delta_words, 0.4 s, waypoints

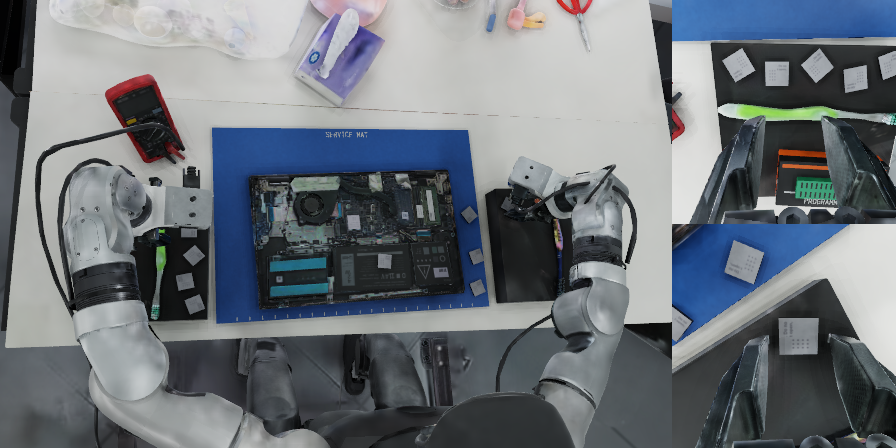R 472 804 217, -23 97 11, 47 1 88, 35. L -93 733 142, 25 97 -1, 3 -2 -100, 34. Camera 858, 19 96 20, 98 -19 0

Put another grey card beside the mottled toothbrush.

R right 1 near 1 tipaway 0 open 1 L right 0 tipaway 0 open 1
